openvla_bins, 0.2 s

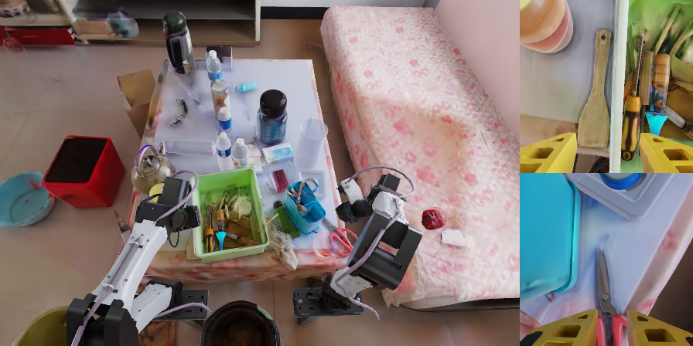R 282 126 978, -35 16 92, 86 -33 38, 17. L -228 143 885, -1 18 98, 97 -23 5, 41. Camera 998, 2 -54 -84

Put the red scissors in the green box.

126 151 129 123 129 123 46 104 144 141 141 136 127 112
